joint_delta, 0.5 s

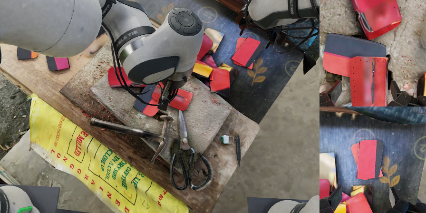R joints -4 15 14 -128 -6 141 43, 533 -292 124, -1 -1 -100, -49 -87 2, 83. L joints -29 25 -21 -125 17 146 -134, 361 -40 67, 1 2 -100, 95 -32 0, 87. Camera -1 1 876, 37 -2 -93, 5 -100 4

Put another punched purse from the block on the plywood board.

R500500500500500500500501 L489530511511512526489501
